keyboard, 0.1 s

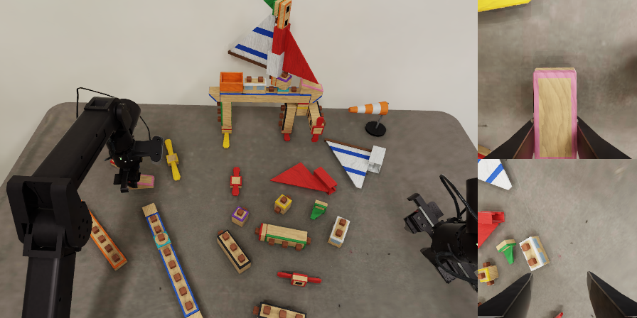R 335 534 262, -1 87 48, 52 42 -75, 44. L -264 674 493, 0 100 2, 9 2 -100, 31. Camera 716, 1 76 65, 100 -1 0

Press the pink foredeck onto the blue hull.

L> d2 r4 s2 q4 x31
